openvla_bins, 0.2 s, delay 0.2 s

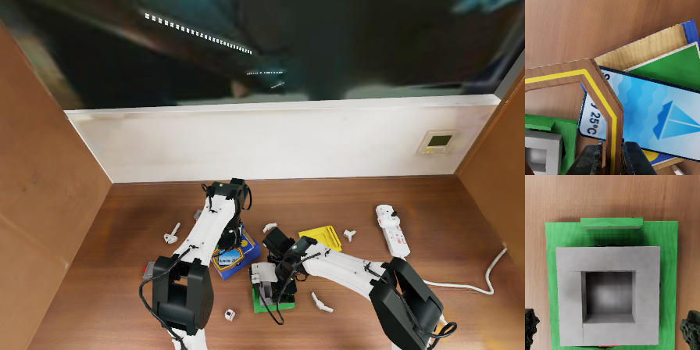R 36 348 793, -30 67 67, -11 -73 68, 88. L -113 221 790, -15 70 70, -22 -71 67, 8. Camera 882, -3 -69 -72

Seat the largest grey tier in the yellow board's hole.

128 129 128 128 128 128 255 128 129 131 126 126 128 0
